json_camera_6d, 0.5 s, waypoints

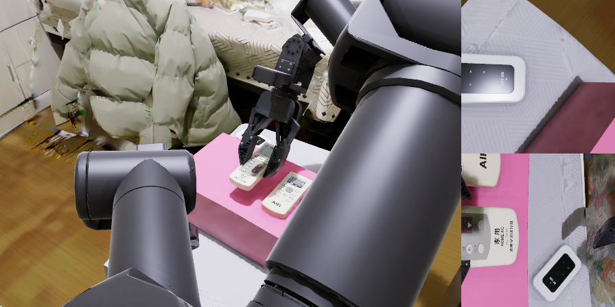R 48 28 849, -34 92 17, -81 -38 45, 51. L -125 174 765, -6 43 90, 99 -7 10, 85. Camera 721, 0 -77 -64
{"right": {"position": [0.048, 0.028, 0.849], "rotation": [-0.483, -0.018, -0.875, -0.807, -0.380, 0.453], "gripper": 0.051}, "left": {"position": [-0.125, 0.174, 0.765], "rotation": [-0.107, -0.900, 0.422, 0.992, -0.071, 0.100], "gripper": 0.085}}

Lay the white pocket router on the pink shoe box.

{"right": {"position": [0.048, 0.055, 0.868], "rotation": [-0.486, -0.018, -0.874, -0.806, -0.377, 0.456], "gripper": 0.029}, "left": {"position": [-0.128, 0.205, 0.853], "rotation": [-0.098, -0.899, 0.427, 0.994, -0.070, 0.082], "gripper": 0.079}}
